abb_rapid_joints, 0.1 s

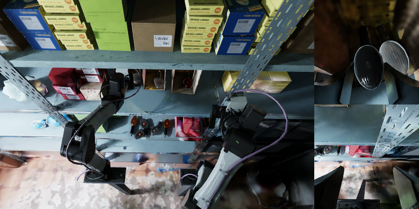R joints -34 45 74 -66 -28 -20, 190 -292 499, 85 1 -53, 1 -100 0, 87. L joints -15 88 60 13 -12 -3, 471 159 409, 97 -4 -25, -4 -100 0, 51. Camera -163 -20 1143, 54 1 -84, 2 -100 1
T_ROB_R: MoveAbsJ [-33.9,45.2,74.2,-66.2,-28.4,-19.9], vmax, fine, tool0;
T_ROB_R: g_MoveTo 87.0;
T_ROB_L: MoveAbsJ [-14.9,88.1,59.7,13.3,-12.1,-3.3], vmax, fine, tool0;
T_ROB_L: g_MoveTo 50.6;

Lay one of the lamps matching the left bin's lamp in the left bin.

T_ROB_L: MoveAbsJ [-14.9,88.0,60.1,14.0,-12.2,-3.5], vmax, fine, tool0;
T_ROB_L: g_MoveTo 10.2;
